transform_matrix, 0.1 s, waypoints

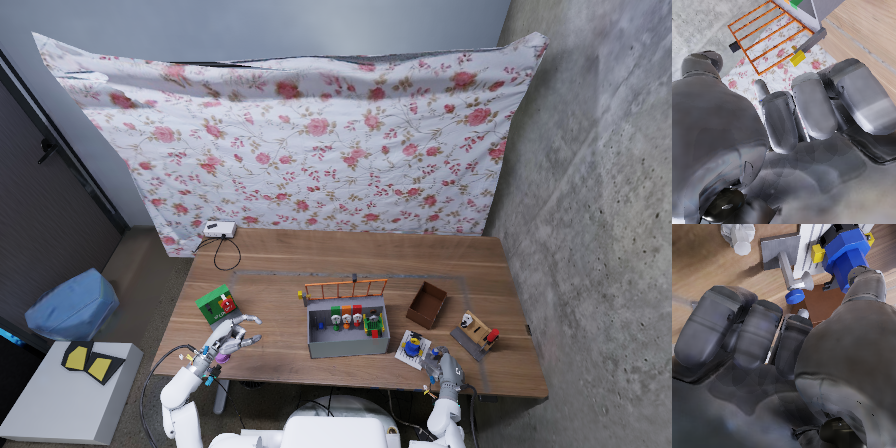R 364 -317 99, 48 31 -82, -54 84 0, 57, tips -59 -128 236, -55 -196 236, -22 -137 133, -3 -139 130, 16 -145 125. L 360 254 302, 10 -96 -25, 97 15 -19, 40, tips -78 138 222, -77 188 222, -35 144 124, -15 144 123, 4 153 118. Camera -81 -19 1332, 65 3 -76, 3 -100 -2
right matrix: -0.687 -0.543 0.484 0.364 -0.443 0.840 0.314 -0.317 -0.577 0.001 -0.817 0.099; gripper: 0.057; thumb: -0.059 -0.128 0.236; index: -0.055 -0.196 0.236; middle: -0.022 -0.137 0.133; ring: -0.003 -0.139 0.130; little: 0.016 -0.145 0.125
left matrix: -0.217 0.971 0.104 0.360 0.221 0.152 -0.963 0.254 -0.951 -0.186 -0.247 0.302; gripper: 0.040; thumb: -0.078 0.138 0.222; index: -0.077 0.188 0.222; middle: -0.035 0.144 0.124; ring: -0.015 0.144 0.123; little: 0.004 0.153 0.118

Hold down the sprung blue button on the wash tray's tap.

right matrix: -0.686 -0.533 0.495 0.364 -0.435 0.846 0.308 -0.316 -0.583 -0.004 -0.813 0.099; gripper: 0.059; index: -0.054 -0.195 0.236
left matrix: -0.219 0.970 0.104 0.360 0.221 0.153 -0.963 0.254 -0.950 -0.188 -0.248 0.303; gripper: 0.041; thumb: -0.077 0.139 0.221; index: -0.076 0.186 0.222
